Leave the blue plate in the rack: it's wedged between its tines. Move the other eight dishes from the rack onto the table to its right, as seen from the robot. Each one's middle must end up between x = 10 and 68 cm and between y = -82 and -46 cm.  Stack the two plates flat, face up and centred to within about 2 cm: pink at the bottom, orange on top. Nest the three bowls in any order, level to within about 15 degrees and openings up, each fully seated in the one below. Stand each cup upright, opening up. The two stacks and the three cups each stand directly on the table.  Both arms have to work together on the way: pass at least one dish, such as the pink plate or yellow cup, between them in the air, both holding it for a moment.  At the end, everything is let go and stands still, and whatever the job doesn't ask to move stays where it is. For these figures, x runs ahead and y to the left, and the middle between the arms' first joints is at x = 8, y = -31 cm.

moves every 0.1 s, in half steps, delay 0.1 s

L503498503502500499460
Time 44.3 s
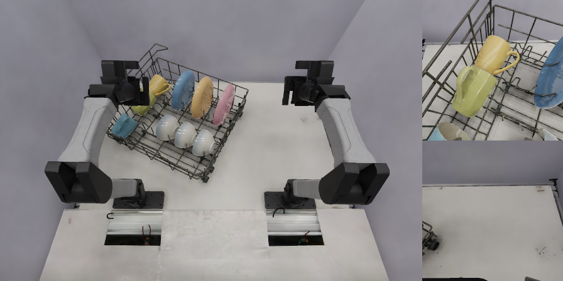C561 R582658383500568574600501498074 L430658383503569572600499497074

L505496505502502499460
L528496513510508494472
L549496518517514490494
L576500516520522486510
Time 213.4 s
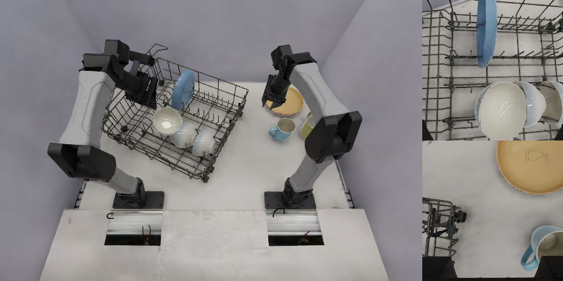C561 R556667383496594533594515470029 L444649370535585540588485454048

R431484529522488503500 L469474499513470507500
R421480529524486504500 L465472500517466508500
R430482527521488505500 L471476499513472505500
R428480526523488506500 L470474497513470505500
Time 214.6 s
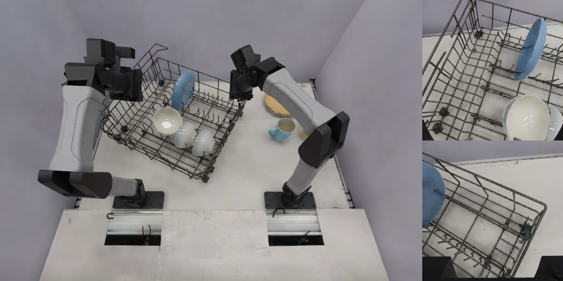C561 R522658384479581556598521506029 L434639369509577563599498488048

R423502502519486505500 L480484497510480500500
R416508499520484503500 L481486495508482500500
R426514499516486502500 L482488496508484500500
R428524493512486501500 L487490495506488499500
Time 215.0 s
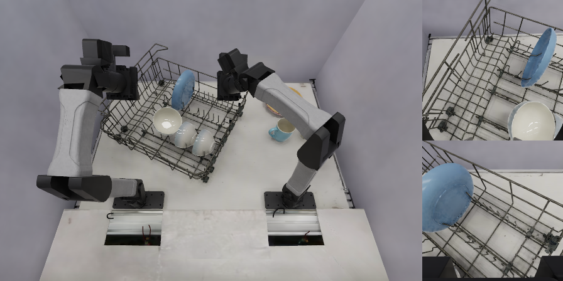C561 R509655382471574561596523518029 L431637369503574567600499496048

R428534491513486499500 L489492495506492499500
R420542483513482499500 L493494496504494499500
R431542486509486498500 L493496496504496501500
R432542482508486500500 L495494495
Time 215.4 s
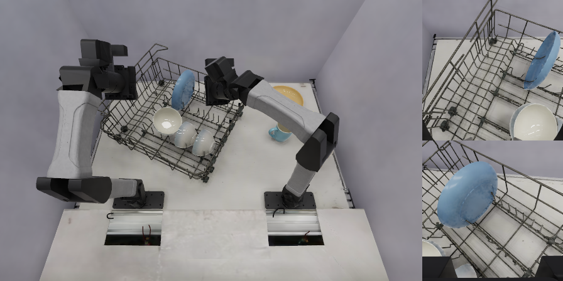C561 R498656378464569563593522529029 L431636369501574568600499499048

R430542481510486500500 L495494495
R424548474513484499500 L497496495
R436546477509486498500 L497496495
R441550480506488499500 L497494495
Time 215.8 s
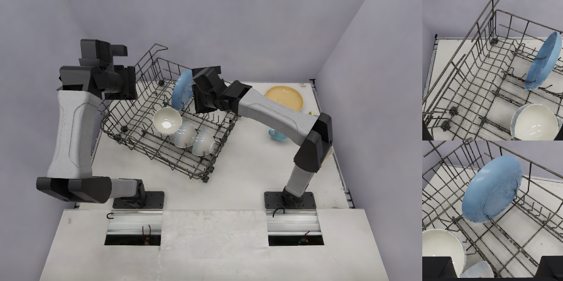C561 R488659373458565563590521538029 L430636369500573568600500500048

R453552489504492499500 L497494495
R457552492505492497500 L497494495
R461552493503492497500 L497494495
R463550491503492497500 L497494495
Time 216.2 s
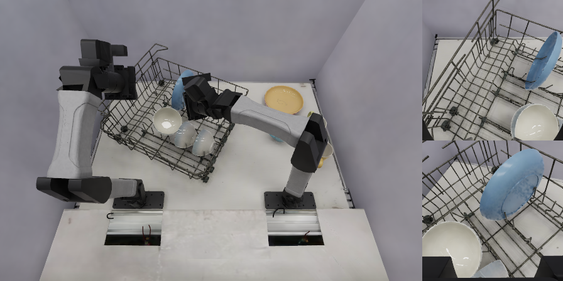C561 R481662369454563563587520544029 L430636369500573568600500500048

R472548497 L497496495
R478546505 L499498498
R482548508
R484548508
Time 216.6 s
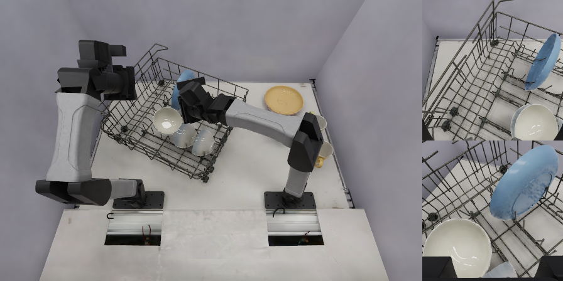C561 R477665369452561563586520547029 L430635368500572569600500500048

R484546508
R486542505497498495500
R488538505
R490532508
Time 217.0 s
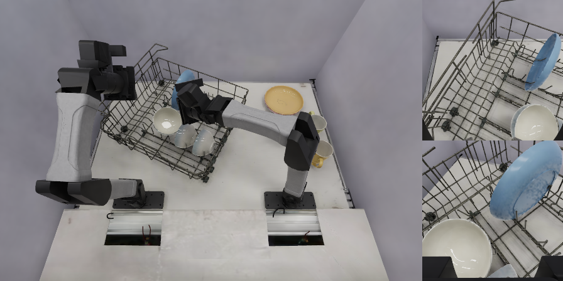C561 R475667369453562562586519547029 L430635368500572569600500500048

R490526506
R490522506
R490520506
R490520506
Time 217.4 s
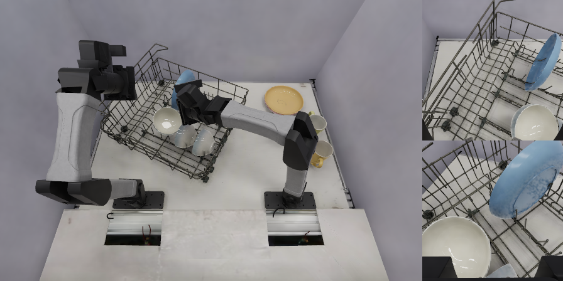C561 R475669370453563562586518547029 L430635368500572569600500500048

R490520506
R491518504
R491518504
R491518504
R493514503
R493512503
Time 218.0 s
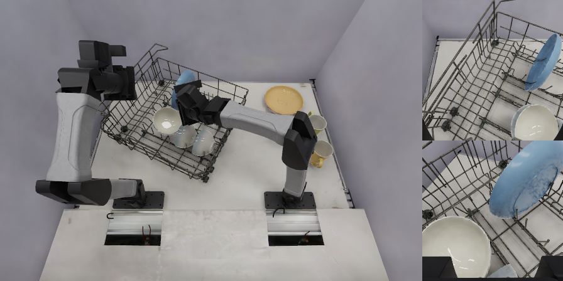C561 R475670370453563562586518547029 L430635368500572569600500501048

R493512503
R493512503
R493512503
R493512503
R494512501
R496508499
R497502497
R499500498
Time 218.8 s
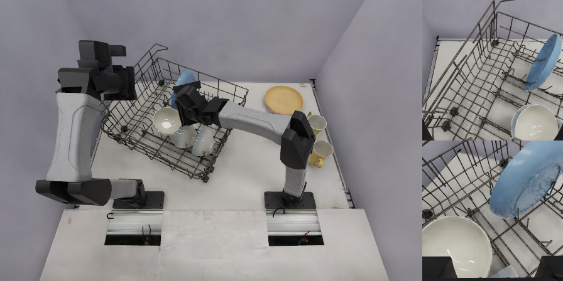C561 R474671370453563562586518547029 L430635368500572569600500501048

hold
R498504500
R494508501
R486514509497498503500
R480520516497496505500
R477520521497496505500
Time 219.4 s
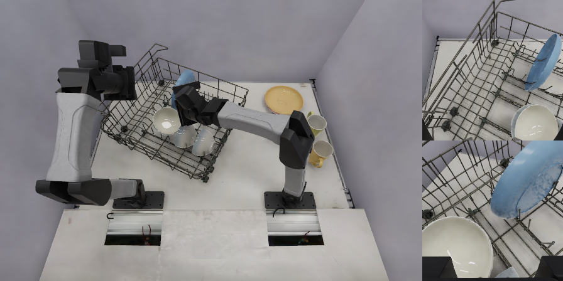C561 R473672370453563561586518548029 L430635368500572569600500501048

R477514527499498506500
R482500523499498506500
R483496519501498506500
R486498515
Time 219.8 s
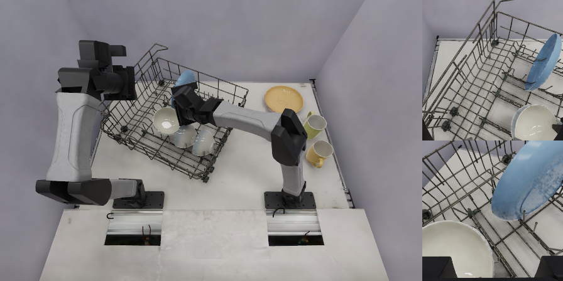C561 R470676374452564560586520548029 L430635368500572569600500501048

R486502515
R488508516
R488508516
R490506516
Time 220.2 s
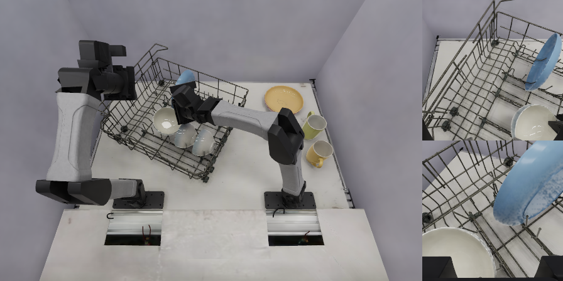C561 R468677376451563560585520548029 L430635368500572569600500501048

R490500514
R493496513
R496494509
R497494505
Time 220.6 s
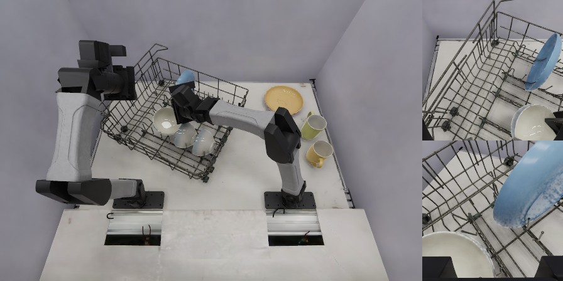C561 R467679377451563560585520548029 L430635368500572569600500501048

R499496504
R499496504
R499496504
R499496504
R499496504
R499496504
R499498504
hold
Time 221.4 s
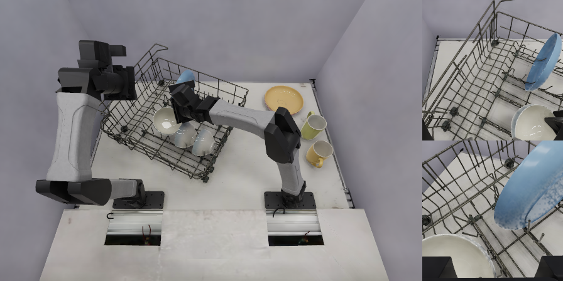C561 R467678377450563560585521548029 L430635368500572569600500501048

hold
hold
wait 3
R500500500500502502472
R500500500500502502472
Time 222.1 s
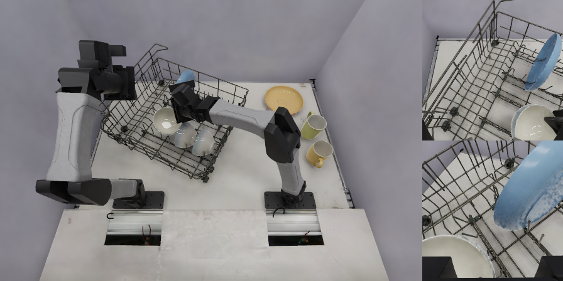C561 R467678378450563560585521548022 L430635368500572569600500501048

R500498500500502502485
hold
hold
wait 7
R500500498
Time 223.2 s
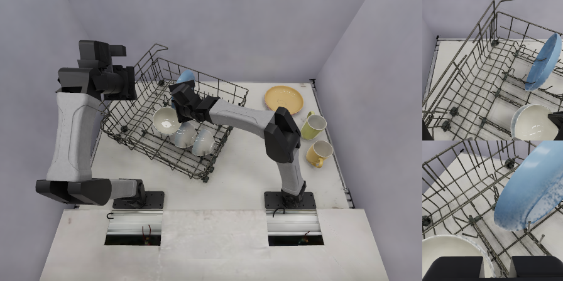C561 R467678378450563560585521548002 L430635368500572569600500501048

R503500497500500500498
R503486497
R503472497499500498498
R501442496500500500498
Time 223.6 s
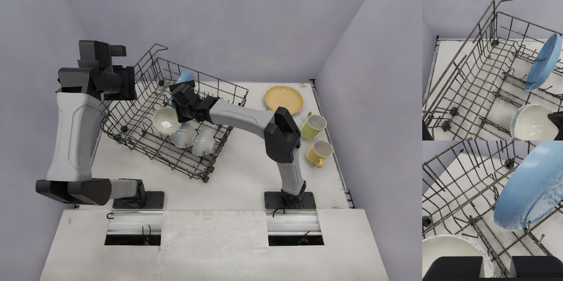C561 R467678378450563560585521548002 L430635368500572569600500501048

R499412498
R498412500
R503396505508498508498
R513400505508498508498
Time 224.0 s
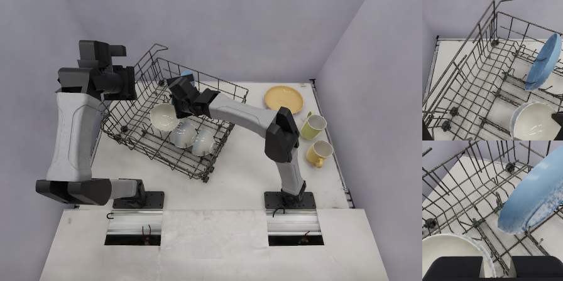C561 R466670378450563559585522548002 L430635368500572569600500501048

R522410501505498505498
R545404509505496503498
R561398512507496504498
R575396514510494502498
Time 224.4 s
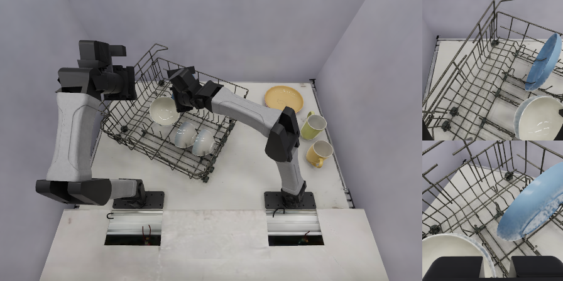C561 R468664380451563559585523547002 L430635368500572569600500501048

R586396510510494500498 L502502500498500500525
R589396505510492502498 L504506501498502500525
R592402501510490502498 L508508500496502499514
R571418494508490502498 L508506500
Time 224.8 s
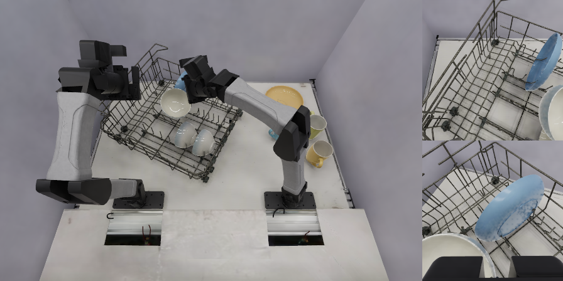C561 R481656384452564560586521546002 L430636368500573569600500501075

R575434489506490499498 L520514501493506496500
R578450483503490495498 L533524502488512497500
R589456480501490494498 L545532500484516496500
R575458479503490495498 L540530497486514497500
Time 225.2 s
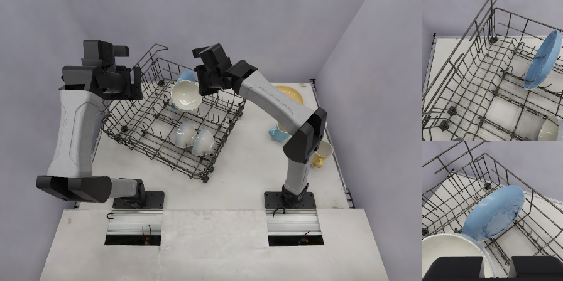C561 R492649386452564560586520547002 L432638369501575567600500498074

R581456478505490497498 L547534491482516496500
R582458474505488497498 L557538487481520495500
R591460470503488497498 L569546486477524494500
R574464472503488497498 L557542485479520495500
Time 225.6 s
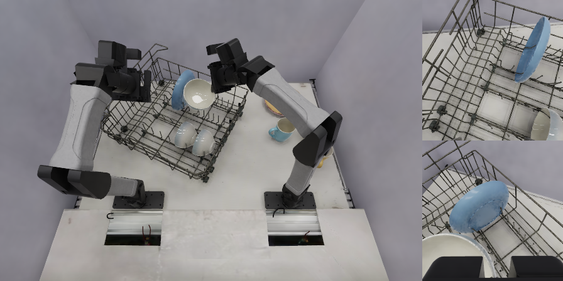C561 R504646386453566559586519547002 L438643370507579561599499490074

R575468468503488495498 L555542478477520494500
R577476463503488495498 L558540473476520496500
R586484457501486494498 L569544469474524496500
R571482461501488496498 L556538472478520497500
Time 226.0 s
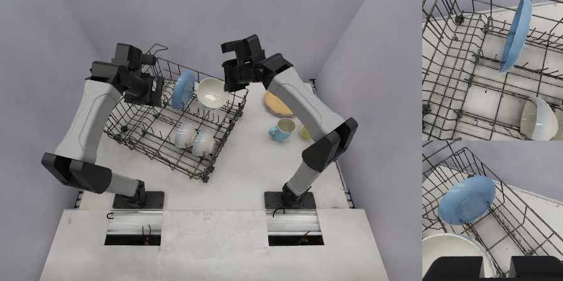C561 R516644384454567558586518548002 L447649369513585552598497480074

R571484461503488495498 L553540467476520498500
R569490459503488495498 L554540463476520498500
R579500451501488494498 L563544457473524500500
R565496458501488496498 L552538463478518499500
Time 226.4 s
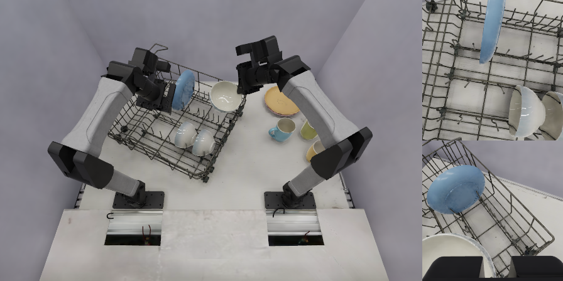C561 R528645381456569557586516548002 L455655366518589541595495470074

R563502459503488495498 L548536464478516499500
R562510457501488494498 L546534464480516499500
R569522451499488494498 L555538460479520501500
R557512460501490494498 L546532464482518500500
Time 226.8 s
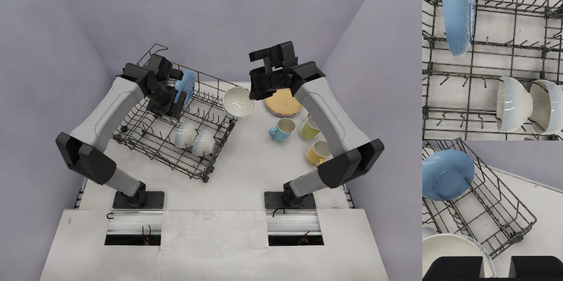C561 R539648377458572555587515548002 L462660362520593531592493462074

R554516461503490495498 L537532472486512499500
R551522459502490492498 L532532479488508499500
R558536454500490492498 L533538483490508498500
R548524464502490492498 L533530489495508497500
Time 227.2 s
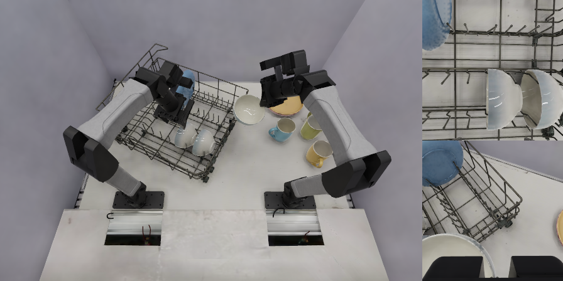C561 R550653372461575553588513547002 L467666359520595523590491456074

R548528464502490492498 L526526494497506497500
R546534464502490492498 L521518497
R551546457502492492498 L519520498
R541534466504492493498 L515518495497502497500
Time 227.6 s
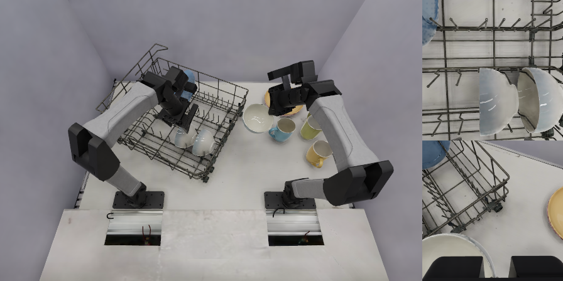C561 R559661368465578551589510545002 L469670358521596521589491455074

R538532470504492493498 L515512497
R537534472506492493498 L515504497
R545546465504494493498 L513504497
R536538469504494493498 L512502495
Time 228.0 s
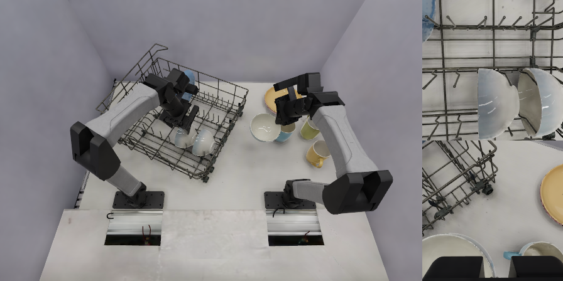C561 R567669362469581549590508543002 L470672358520596520589491455074

R531540472504492493498 L512502495
R531544474504492493498 L512502495
R536554469502494492498 L512502495
R526538475501494494498 L512502495
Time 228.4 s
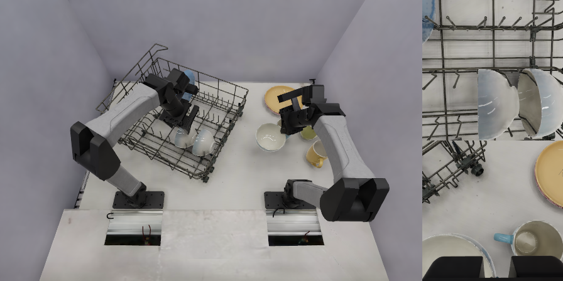C561 R573678357473584547591506541002 L470672358520596520589491455074

R516534483503494495498 L512500495
R508530492507492497498 L510502494
R508534492507494497498 L505502495
R509532490505494497498 L505500497
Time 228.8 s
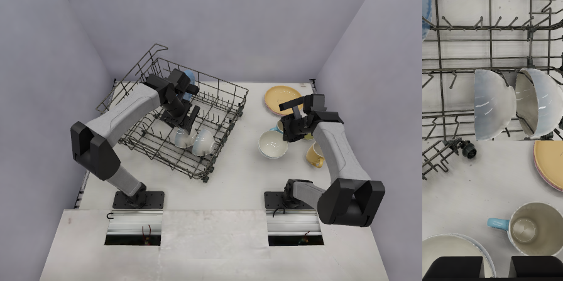C561 R577685353475586545592506540002 L471672357521596520588490454074

R505518495507494497498 L502500499
R502512499506494499498
R500510500506494499498
R499512498504494499498
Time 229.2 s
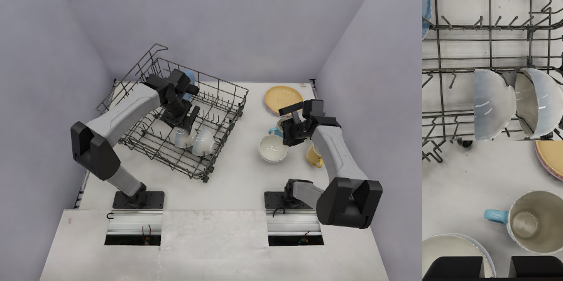C561 R578690352476587544592506539002 L471672357521596520588490454074

R497514495504494499498
R497510495504494499498
R497506495504494499498
R497500497504492499498
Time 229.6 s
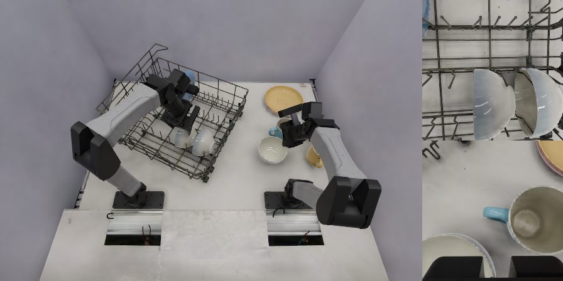C561 R578692352476587543592506539002 L471672357522596519588489454074

R499500494502492499498
R500504490500494498498
R500504490500494498498
R500504490500494498498
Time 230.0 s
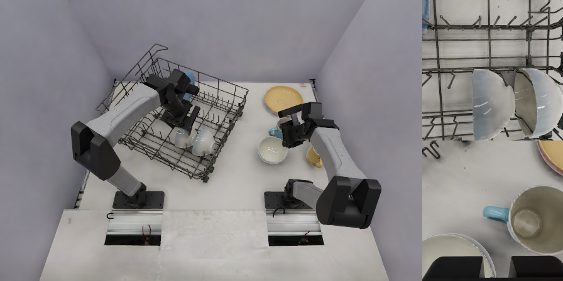C561 R578693351476587543592506539002 L471672357522596519588489454074

R500502492500494498498
R500502492500494498498
R500502492502494499498
R500502492502494499498
R499502494500494498498
R501498494502494499498
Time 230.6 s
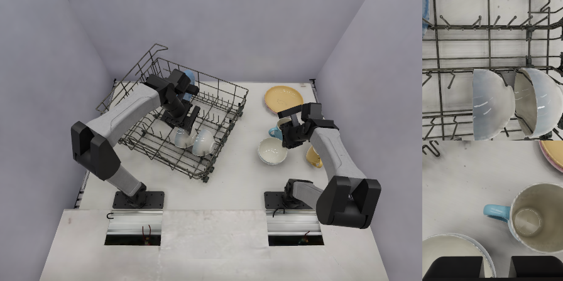C561 R578693351476587543592506539002 L471672357522596519588489454074

R501498496502494499498
R501498496502494499498
R499498496502494499498
R499498496502494499498
R499498496502494499498
R499498496502494499498
R499498496502494499498
R499498496
R499498496
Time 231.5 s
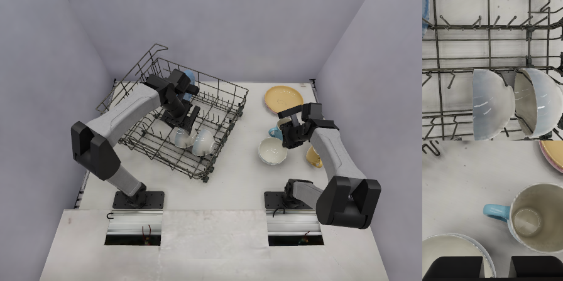C561 R578693351476587543591505540002 L471672357522596519588489454074

R497500495
R497502493
R497504493
R497502493
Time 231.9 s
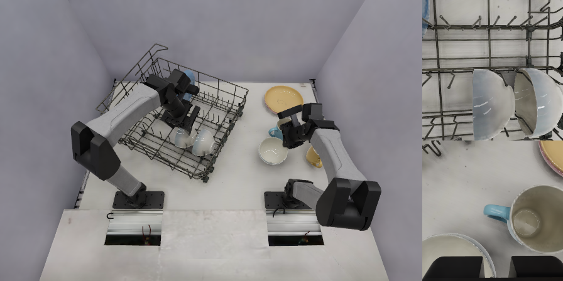C561 R579693351476587544591504542002 L471672357522596519588489454074

R497502495
R497502495
R497502495
R497502495
R497506497499498504498
R494508499501496506498
R494514499500496508498
R495516503502496509498
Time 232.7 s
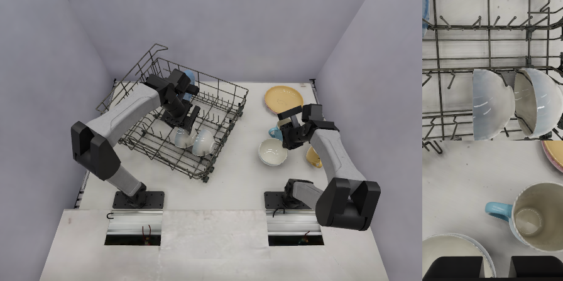C561 R578694350474587543590506542002 L471672357522596519588489454074

R497514505502496509498
R498514508502496509498
R498516508502498509498
R498518508502498509498
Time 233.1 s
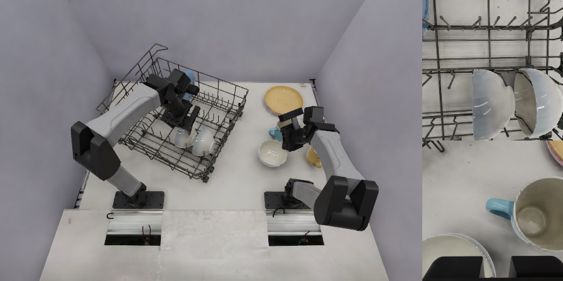C561 R579696350472586543590508543002 L471672357522596519588489454074

R497520505501498506498
R496520507
R496518507
R496518507
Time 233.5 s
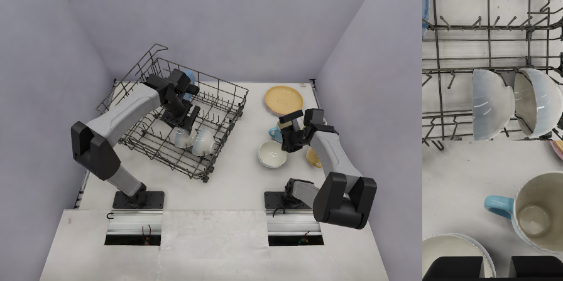C561 R579699350470585543590510543002 L471672357522596519588489454074

R497518505
R496518507
R497518505
R496520507
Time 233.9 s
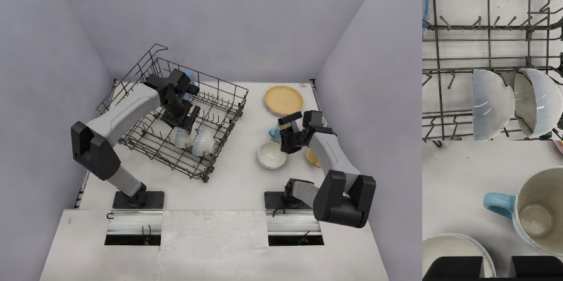C561 R579701350470585543589510544002 L471672357522596519588489454074

R497520503
R498524501
R500500500500500500499
R500500500
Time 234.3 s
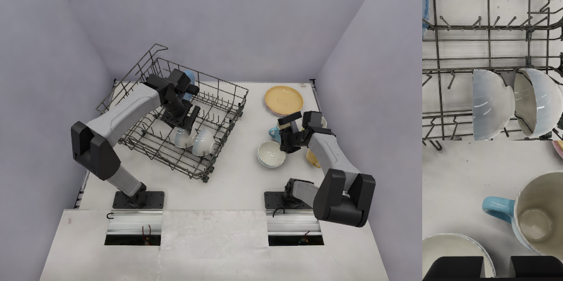C561 R578702351469584545589509544002 L471672357522596519588489454074

hold
hold
R502500499498500500518 L502502500
R502500499498500500518 L503504503
R500500498498500500516 L509516506502500500500
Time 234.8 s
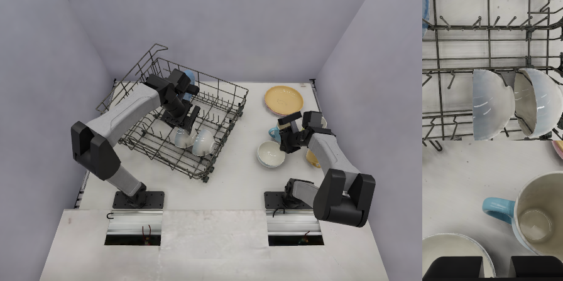C561 R578702351468583545589509545012 L471672357522596519588489454074

L512526509
R501500496 L516534510
R501500496 L514544510503498503500
R502488492 L511548507
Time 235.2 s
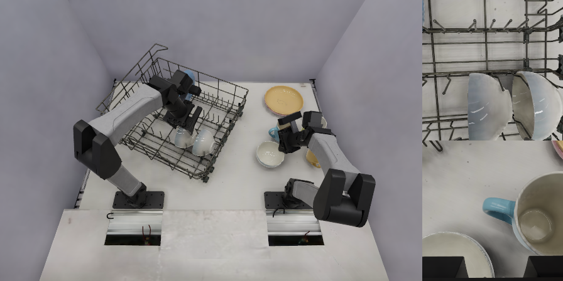C561 R578702351468583545589509545018 L473674358523595519588489453074

R502476490496500499500 L510546509
R503456488494500501500 L507542512
R504442493494500501500 L505540512
R504452493 L504532509
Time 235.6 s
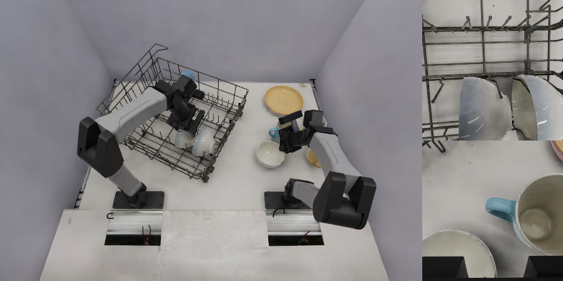C561 R578698351468584545589510544018 L475680358522596519588489453074

R502460490 L502528509
R501470486494500501500 L500526508
R502468490494500501500 L496526507
R503468495 L495526503
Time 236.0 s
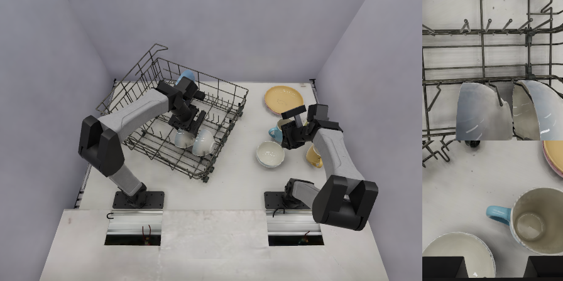C561 R578692351468584545589510544018 L476682359522595520588489453074

R503472497 L495524503
R503476495 L495524503
R501482494 L495522503
R503482497498500500500 L493526503
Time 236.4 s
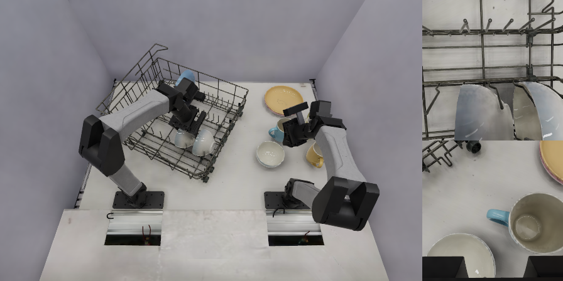C561 R579688352468583545589510544018 L477683360522595520588489453074

R502482500 L493530503
R502486500 L491528502
R504488501 L491524502
R502492499 L493520503499498504500
